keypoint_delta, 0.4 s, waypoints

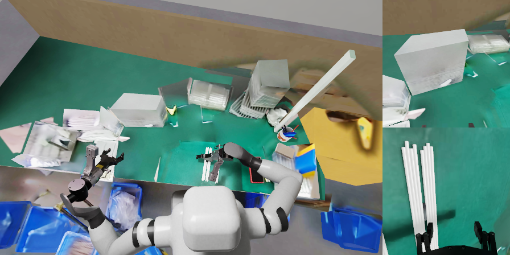R 52 1186 288, -49 87 7, -86 -49 13, 70. L -408 942 261, 25 58 78, 95 0 -31, 71. Camera 1227, -2 92 39, 100 2 0

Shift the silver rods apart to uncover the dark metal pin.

R502507501505503500497499501
